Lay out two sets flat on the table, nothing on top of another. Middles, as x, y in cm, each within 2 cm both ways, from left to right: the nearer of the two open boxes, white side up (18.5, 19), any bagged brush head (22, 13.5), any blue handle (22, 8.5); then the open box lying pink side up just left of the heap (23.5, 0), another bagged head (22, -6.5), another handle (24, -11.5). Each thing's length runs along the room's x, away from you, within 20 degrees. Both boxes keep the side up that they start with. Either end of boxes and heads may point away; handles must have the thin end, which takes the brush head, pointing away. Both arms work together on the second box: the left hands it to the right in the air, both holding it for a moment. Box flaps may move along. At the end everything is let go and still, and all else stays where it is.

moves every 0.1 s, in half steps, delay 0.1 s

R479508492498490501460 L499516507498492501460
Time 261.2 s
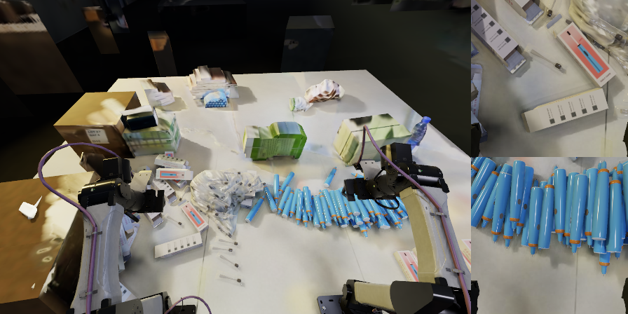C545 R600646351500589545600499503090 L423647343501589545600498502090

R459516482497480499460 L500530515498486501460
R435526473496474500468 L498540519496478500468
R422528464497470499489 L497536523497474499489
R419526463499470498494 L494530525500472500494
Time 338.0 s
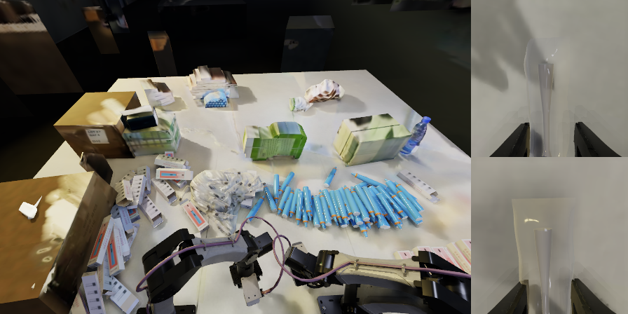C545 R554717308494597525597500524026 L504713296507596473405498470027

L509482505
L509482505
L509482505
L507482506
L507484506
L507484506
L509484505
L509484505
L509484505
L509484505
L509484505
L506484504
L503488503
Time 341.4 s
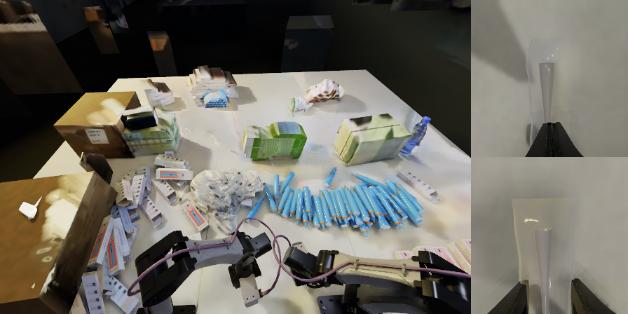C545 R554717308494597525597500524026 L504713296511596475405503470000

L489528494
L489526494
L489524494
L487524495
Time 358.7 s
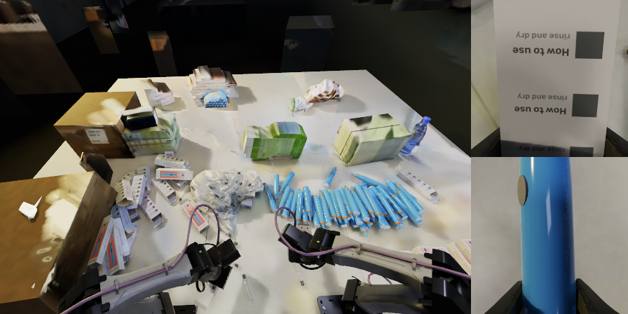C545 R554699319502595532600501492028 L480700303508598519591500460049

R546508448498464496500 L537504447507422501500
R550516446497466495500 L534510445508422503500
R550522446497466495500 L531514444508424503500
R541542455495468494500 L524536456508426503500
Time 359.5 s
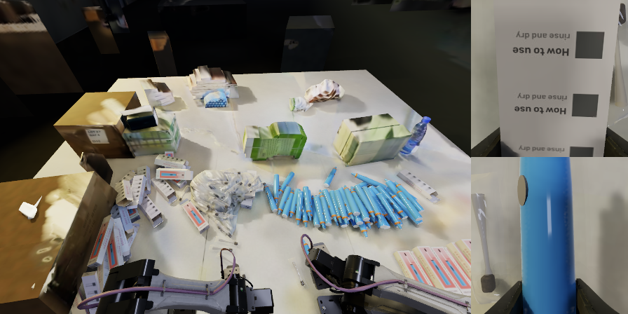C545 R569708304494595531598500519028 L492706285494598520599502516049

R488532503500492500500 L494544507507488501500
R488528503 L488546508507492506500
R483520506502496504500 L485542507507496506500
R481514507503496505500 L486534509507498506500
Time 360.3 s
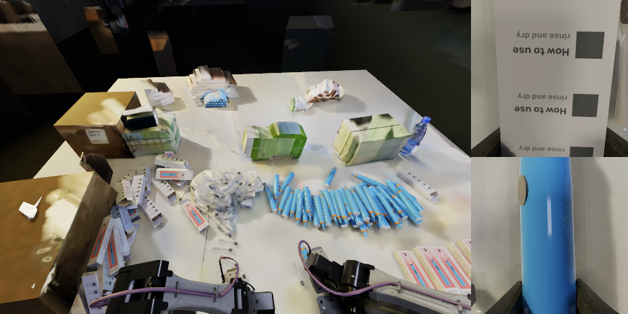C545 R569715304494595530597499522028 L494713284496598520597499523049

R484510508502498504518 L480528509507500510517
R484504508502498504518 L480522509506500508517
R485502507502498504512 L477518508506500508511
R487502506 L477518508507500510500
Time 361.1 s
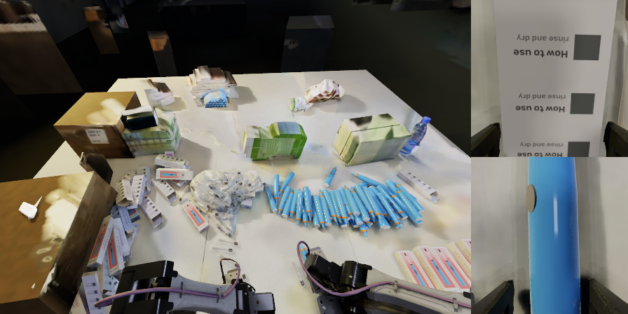C545 R568717304493595531597500522045 L495715284496598520597499524065

R490502502 L477516508507500510500
R493502503 L479514507506500508500
R493502503 L485510507504500505500
R493502503 L494504505
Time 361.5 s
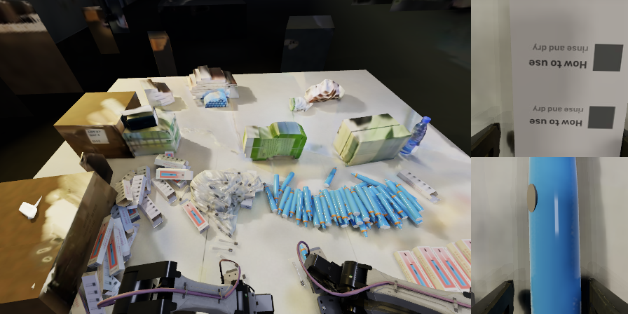C545 R568717304493595531597500523045 L492716285493597522597502523065

R493502503
R493502503
R493502503
R493502503
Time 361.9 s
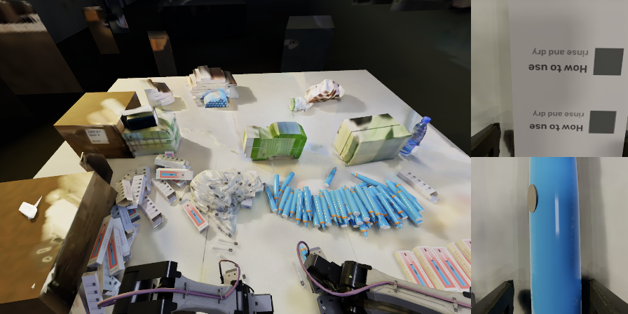C545 R568717304493595531597500523045 L492717285493597523597502523065

R495502503
R495500503
hold
hold
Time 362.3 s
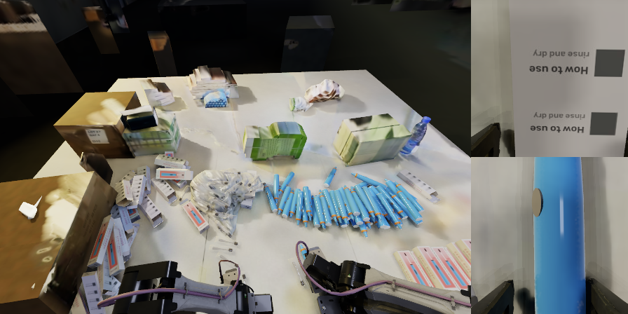C545 R568717304492595531597500523045 L492717285493597523597502523065

hold
R497476499 L499476498
R499452498 L499452498
R494410507500500500495 L498412505503498501500
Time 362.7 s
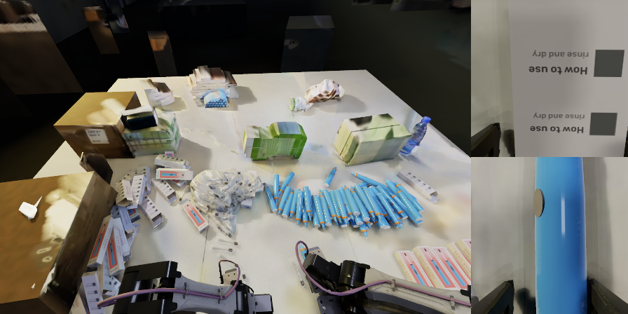C545 R568716304493595531597500523045 L491716285492597523597503523065

R492380512500500500495 L501378513504494498500
R491396533 L485392535507490501500
R494428549496502495500 L461422553510486507500
R495460555493500490500 L441452567510484513500
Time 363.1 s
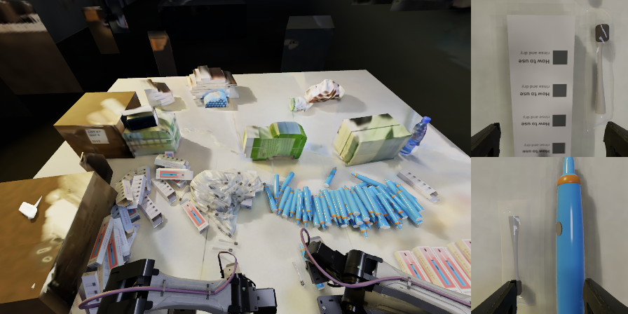C545 R564699309490594533598503522041 L493702288495597525597498526065

R480472562495494494500 L443466572509486511500
R465472576501492502500 L453472575510490508500
R457472588505494506500 L456478577511492506500
R453472594506496508500 L456484577511494506500
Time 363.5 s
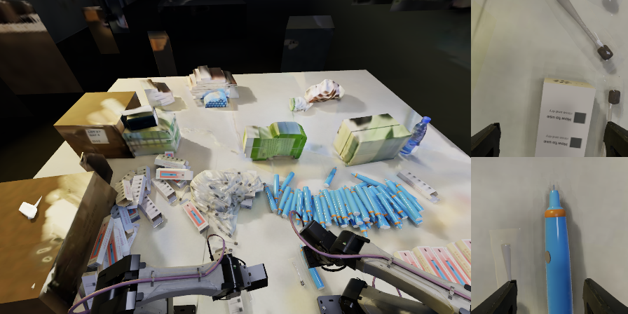C545 R563697318497596527598498520041 L485698300487595528593502537065

R450472598508496507500 L454486576511494506500
R449470600509496509500 L459484578513494505500
R453472599508496507500 L464484580512496503500
R455472598508498507500 L465484582512496503500
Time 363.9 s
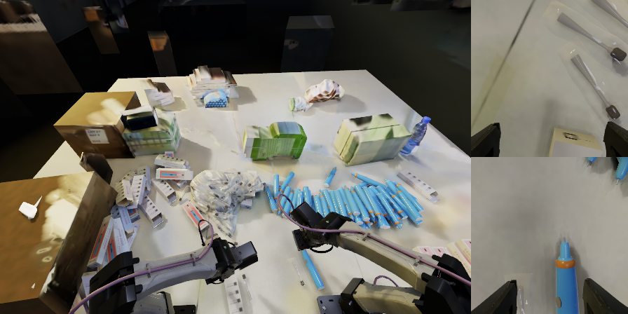C545 R558696332497596527598498520041 L477697312481593531589504545065

R457472597507498506500 L466484584514496502500
R459474596507500506500 L468484583515496504500
R459474596504500505500 L469484585515496504500
R461476593504500505500 L470486587513494505500
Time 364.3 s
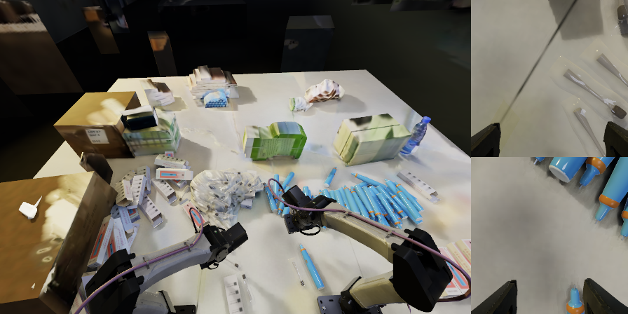C545 R551694346496596528598498520041 L470696323476591534586503551065

R461476593 L471484590513494505500
R466478588503502503500 L476482595515494504500
R468480588 L476478597517494503500
R469482585 L475478598518494505500
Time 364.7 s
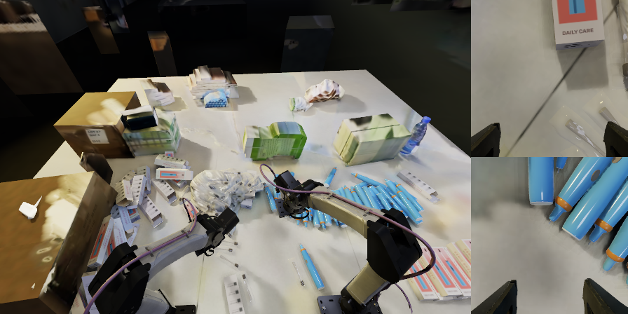C545 R545692361495595530598499519041 L463696335470589535582505558065

R472484579 L477478592516494506500
R476486568 L479480584515494504500
R483488554 L484480576514496502500
R488492541496502500500 L486480566512498503500
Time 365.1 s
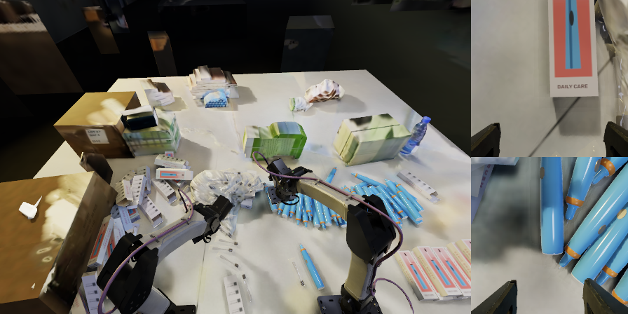C545 R540690375494595531598500519041 L457695346465586537578505563065

R491492533 L489480558512498503500
R493494528 L493482552512500501500
R494494525 L495482546510500502500
R497496521 L495484542509500500500
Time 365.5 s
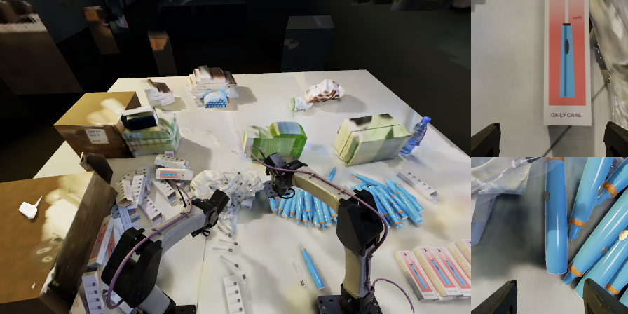C545 R537689380495595531598500518041 L455695351463585538576505564065

R496496520 L497482541509500500500
R498496519 L496484539509498500500
R496496520 L496484539509498500500
R497496517 L497484537509498500500
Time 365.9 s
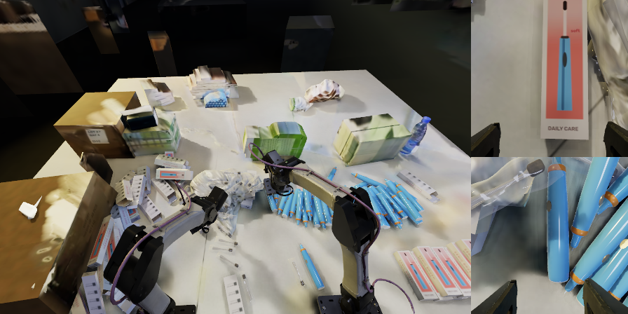C545 R536689383495595530598500518041 L453694354461584538576505565065

R499498512 L499484531509500500500
R502498508 L501484526509502500500
R503498505 L503484525508502498500
R503498505 L502486523508500498500
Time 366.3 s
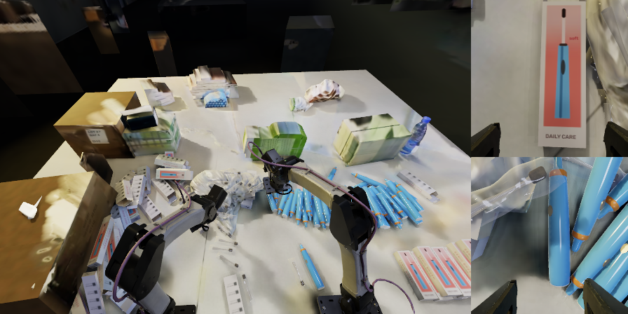C545 R536689384495595530598499518041 L453694356461583539575505566065

R501496506 L503486521506500499500
R501498506 L503486521506500499500
R501498506 L503486521506500499500
R501498506 L503486521506500499500
R501498506 L503486521506500499500
R501498506 L503486521506500499500
R501498506 L501488517506500499500
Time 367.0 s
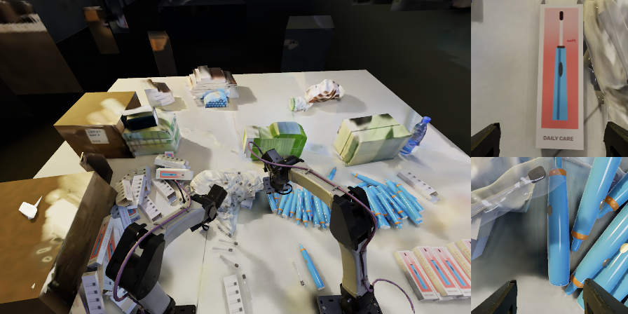C545 R536689384495595530598499518041 L453694357461583539575504566065

R501498506 L501492511
R501498506 L501496506
R502498504 L502498504
L502498504
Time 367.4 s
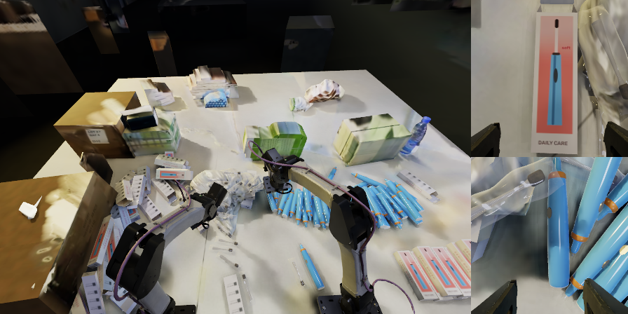C545 R536688385495595530598500518041 L453693358461583541575503566065

L502498504
L502498504
L502498504
L502498504
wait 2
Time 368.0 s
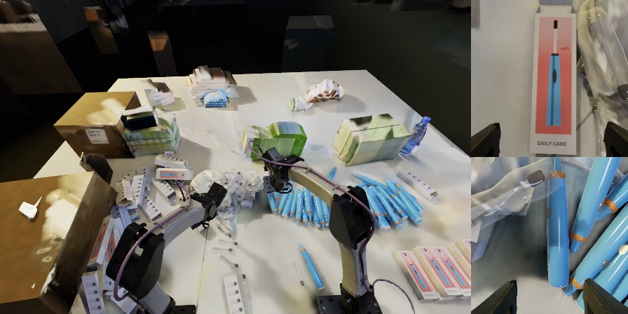C545 R536688385495595529598500518041 L453693359461582541575503566065

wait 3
R503522497 L500518500
R506546493 L500534500500502500500
R510574489 L499552498
R514588487501496502500 L497564493496504502500
R505558497506496504500 L497552493
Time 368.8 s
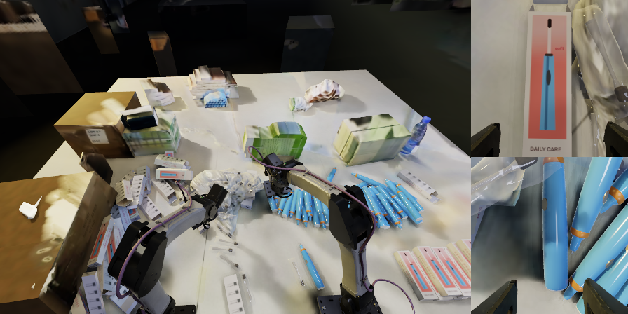C545 R538697383496596526598499518041 L454696360462582542576502565065

R501552506509496505500 L498548496
R494554511511498506500 L499548498
R494548507509498505500 L497544495
R497556503506498504500 L497552493
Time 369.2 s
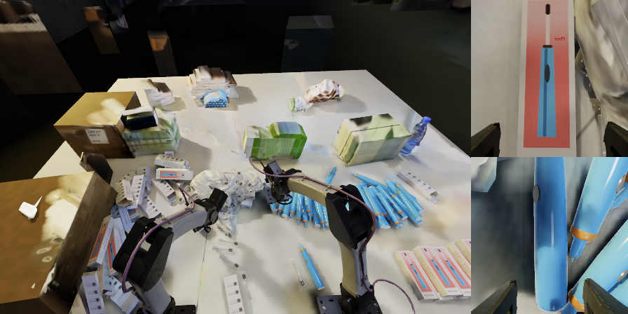C545 R539707382495596527598499519041 L454703360462582543576502564065

R496558506506498504500 L497554493499502498500
R498554505 L497562493
R499546503 L496566491
R499532503 L499552494
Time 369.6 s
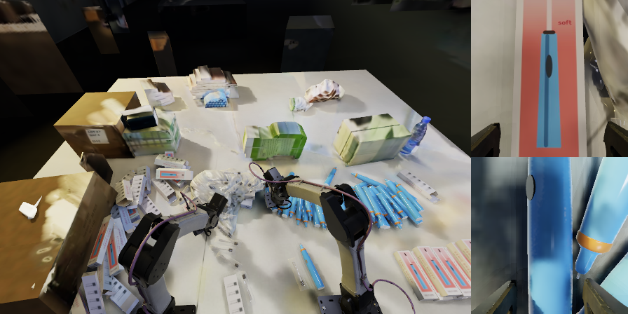C545 R539715382495596528598499520041 L453710359462582543577503564065

R499522503 L502540495
R500524496 L502530495
R504530489 L501528493
R505528487 L497524488
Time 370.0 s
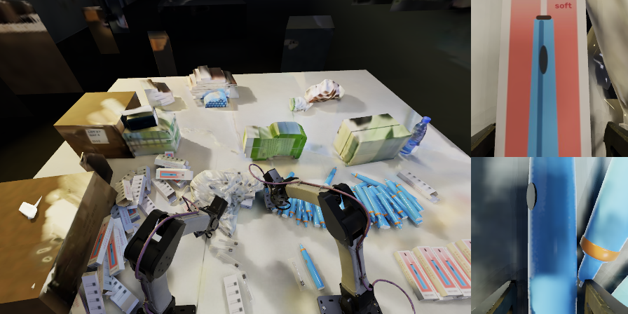C545 R539716383494595531598500520041 L454715360462582544577501564065

R505524487 L496520486
R507524486497500497495 L495516485496500500495
R507524486497500497495 L495516485494500501495
R507522486497500497491 L494516483494500501491
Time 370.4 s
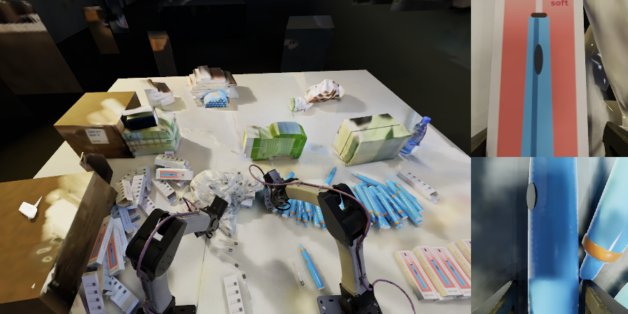C545 R539717383493595531598501520038 L454716361463581544577500564062

R505520487497500497491 L494516483494500501491
R504514489497500499491 L494514483494500501491
R503514488497500499491 L494514483494500501491
R503514488497500499491 L494514483494500501491
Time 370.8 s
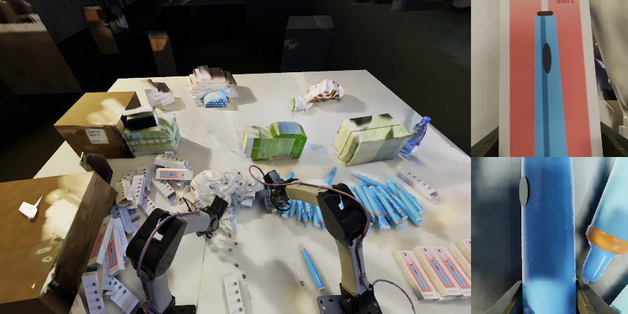C545 R539718383494595531598500520028 L454716361462581544577501564050

R503514488497500499495 L494514483494500501491
R503514488497500499495 L494514483494500501495
R503514488497500499495 L494514483494500501495
R500500480497500499506 L495494485494500501495
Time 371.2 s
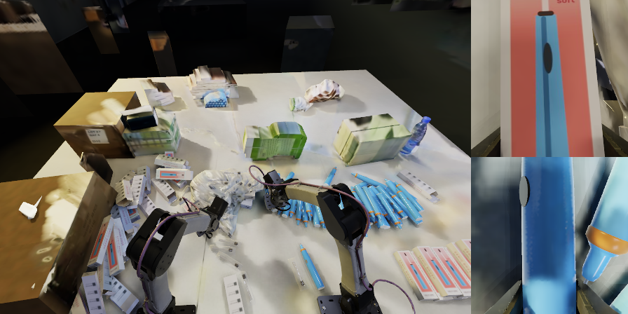C545 R539718383494595531598500520028 L454716361462581544577501564049

R495484474 L495474485494500501506
R496476444 L496450482
R501466420 L501426484
R499458402 L508406494
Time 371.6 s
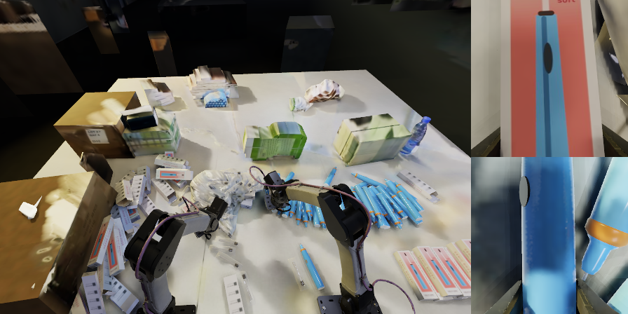C545 R539718380494595530598500520028 L452714358461582541577505564049

R490424408 L523388492505500496500
R488392417505504502500 L529380478505500496500
R488384441508504503500 L531392466
R495394452507506501500 L527406463
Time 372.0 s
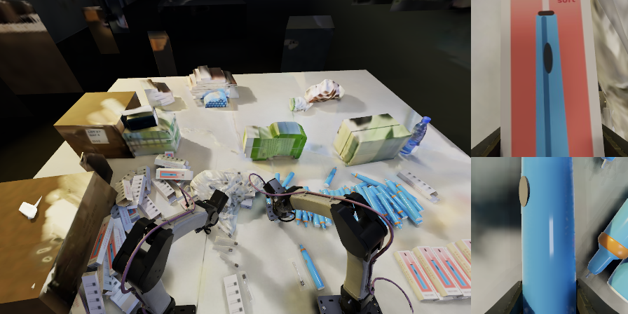C545 R538709365493596527598501522028 L455700357462582542577503563049

R505438469503506497500 L513438470
R507466481502506495500 L502462479
R504474494504504498500 L498472490
R499472503506502499500 L501472497505496497500
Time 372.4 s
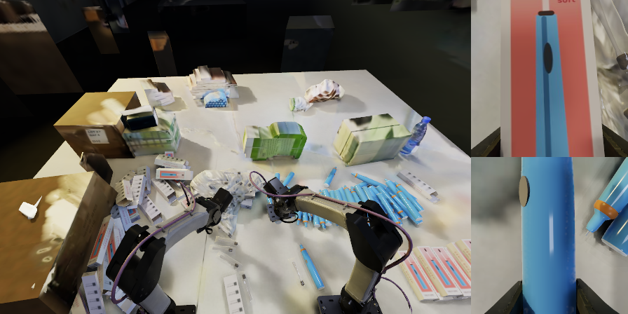C545 R538702359494596526598501520028 L457694353462583540577505563049

R497472503509502500500 L503472503507498497500
R495470504509502500500 L507472506509498496500
R496470506509502500500 L507472506509498496500
R496470506509502500500 L507472506509498496500
R494470507510502502500 L507472506509498496500
R494470507510502502500 L508472507509498496500
R494470507510502502500 L508470507509498496500
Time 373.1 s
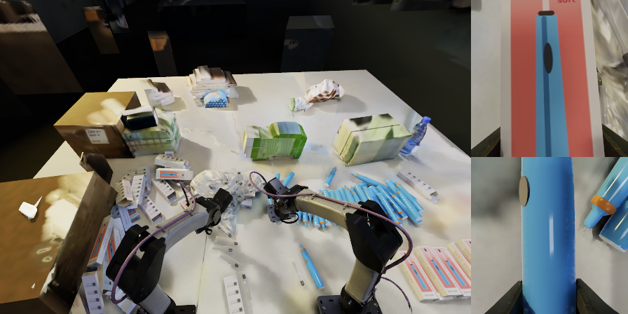C545 R539702359495597525598500520028 L457694353461583539577506563049

R494470507510502502500 L508472507509498496500
R494470507510502502500 L505476506509500496500
R494470507510500502500 L504478505507500497500
R494472507510500502500 L504478505507500497500
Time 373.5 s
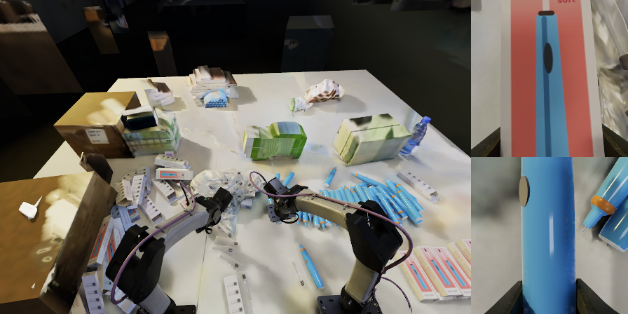C545 R539702359495596526598500519028 L457693353461583540577505564049

R494476507507500501500 L503480503506500499500
R495484504 L503482503506500499500
R495486504 L503482503506500499500
R495486504 L505482502505500497500
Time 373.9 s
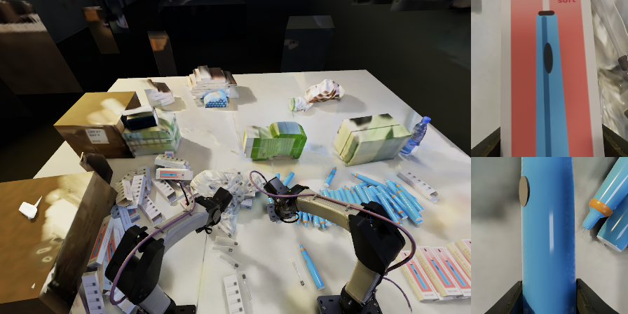C545 R538700359495596528598500519028 L457693353461583540577505564049

R495486504 L505482502505500497500
R495486504 L505482502505500497500
R496486506 L506482504505500497500
R496486506 L506482504505500497500
R497488503 L504482505505500497500
R499492503 L504484505505500497500
R499492503 L504484505505500497500
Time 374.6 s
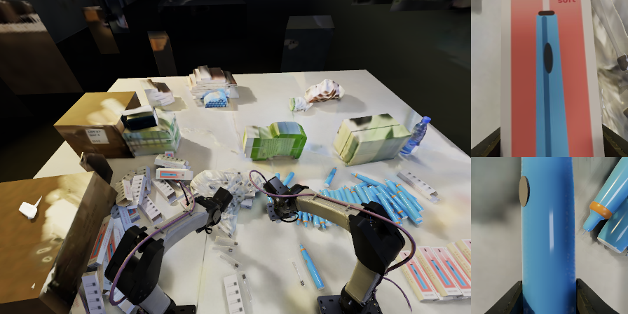C545 R538700360495596528598500519028 L457692353462583540577505564049

R499492503 L504484505505500497500
R499492503 L504486505505500497500
R499492503 L504486505
R499492503 L503486503
R499492503 L503490503
R499494503 L503490503
L503490503
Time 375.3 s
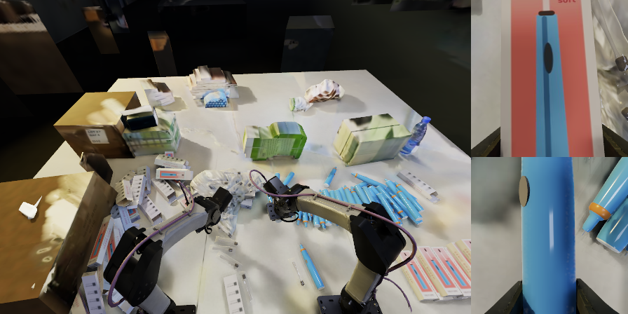C545 R538699360494595529598500519028 L457692353462583541577504564049

L503490503
L503490503
L503490503
L502492504
L501494502
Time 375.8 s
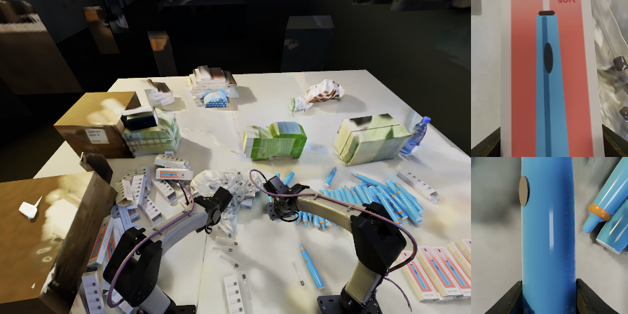C545 R538698360494595530598500519028 L457691353462583541577503564049

hold
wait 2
R495504476 L506500489
R490504454 L512500474
R485506425 L516500462500510500500
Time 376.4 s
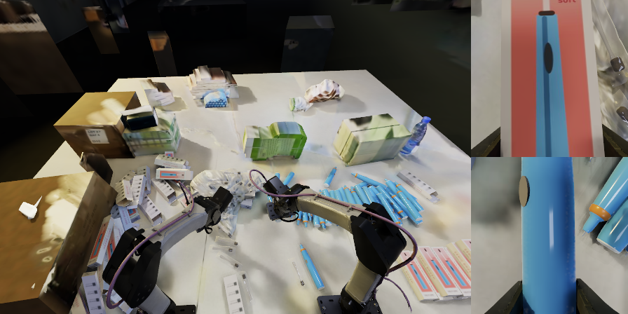C545 R537698359494595530598500520028 L458690353463582542577502564049

R486510412 L512504455498520501500
R494512434 L502510462497518503500
R497514435 L506514466495528504500
R497516431499504498500 L514516469495538504500
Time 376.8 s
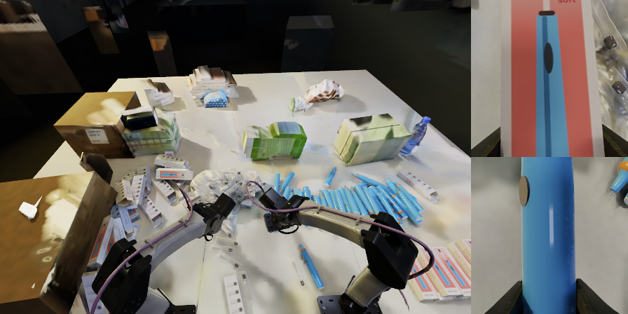C545 R533697347492595530597501522028 L461688347467582547581500558049

R500518438 L512518473495536504500
R498516433 L518516472496540502500
R498514433499506498500 L526518470496546500500
R501516440498506496500 L523520474494540501500
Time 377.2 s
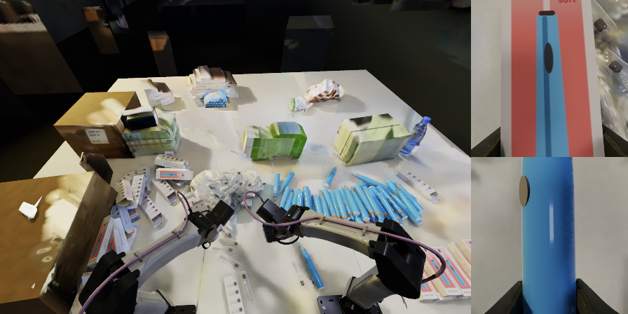C545 R531698337492595531597501523028 L462688343473581552590501544049

R500516434497506497500 L527518472494544501500
R503518430497506495500 L531518472494548501500
R507518439497506495500 L528522474494542501500
R506518431497506495500 L531520472493544499500
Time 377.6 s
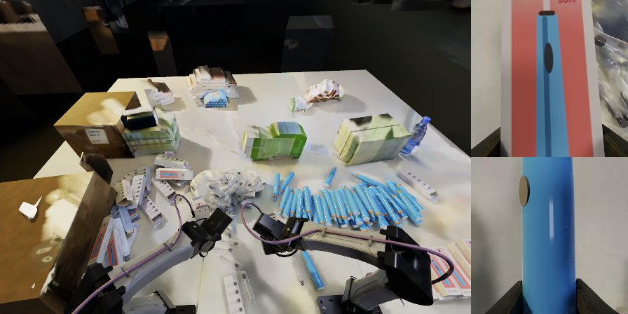C545 R527698326490595530597502525028 L465688338483581556597502526049

R506516431499508494500 L536520472494548501500
R511518442498506492500 L532522474494542501500
R508518437498506492500 L536522472494546501500
R511518433498508492500 L538522472495548498500
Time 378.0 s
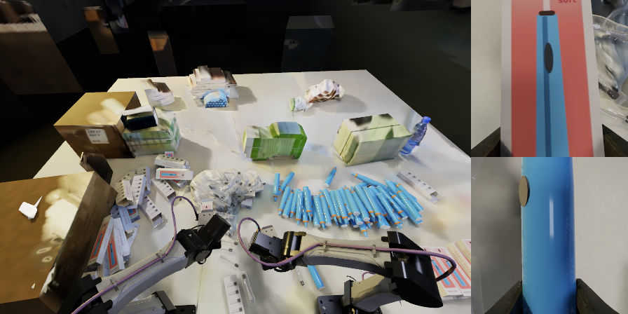C545 R524698316489595530597503526028 L468688335493581558600503508049

R514518445500508491500 L533522476495542498500
R512520435499506494500 L538520473495546498500
R512520435501508493500 L545518473496550500500
R516518449500508491500 L540520477496544500500
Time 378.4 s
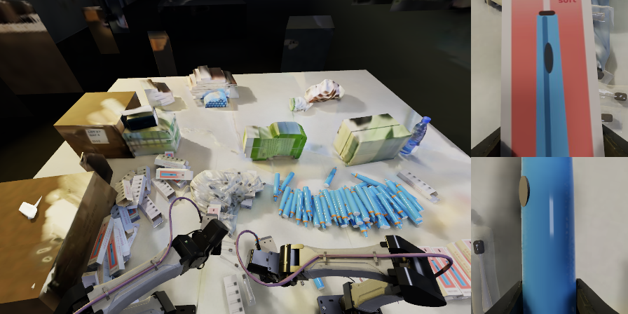C545 R522698305489595529597504526028 L471689331504582558599503489049

R511522442500508491500 L541520474497546497500
R510526440502508490500 L544520475497550497500
R510526454502508490500 L540518477497544497500
R507546457502506490500 L545516477497548497500
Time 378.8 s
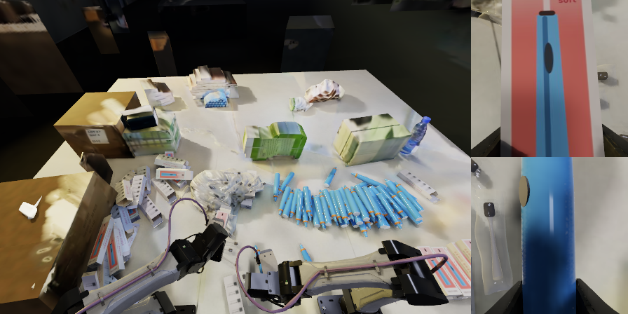C545 R521700294488595529596504527028 L475690328514582555595503470049

R506556471503508492500 L547516478498548496500
R507558477503508492500 L543518478498544496500
R511564486503504492500 L543516478498544496500
R515562500504506494500 L542514481498542496500
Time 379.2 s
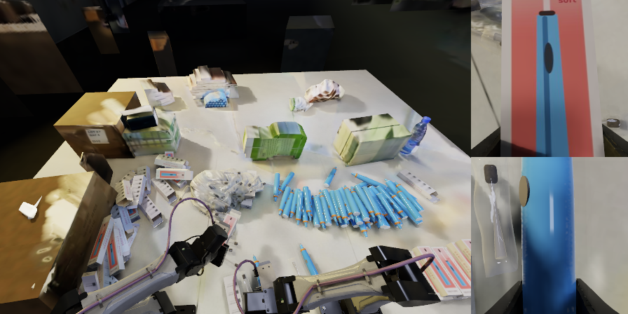C545 R519705288490595528597503526028 L479691325523583551589504454049

R516562506504504494500 L541514483497540495500
R515556504504502494500 L536514483497536495500
R513544505504502494500 L531516486497528495500
R513538505504502494500 L531516486498526496500
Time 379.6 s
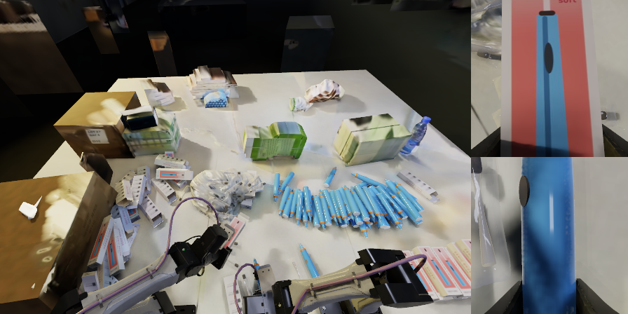C545 R519711287490595528597503524028 L483691323530583547581503441049

R516534506505502491500 L532516488498524496500
R520536506504500489500 L534518487498524496500
R523538507504500489500 L534518487496524495500
R525538506504500489500 L534518487496524495500
